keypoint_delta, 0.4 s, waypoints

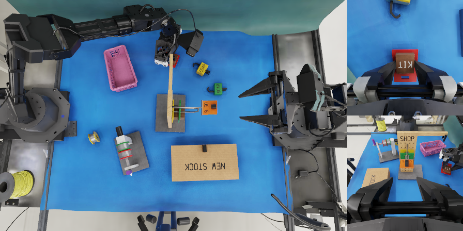R 189 516 123, -91 41 1, 0 -1 100, 50. L -4 730 368, 12 99 -9, -35 -5 -93, 37. Camera 771, 1 98 19, 100 -1 0

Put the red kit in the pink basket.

R494505501503508506504508497 L444445527486500511501499479
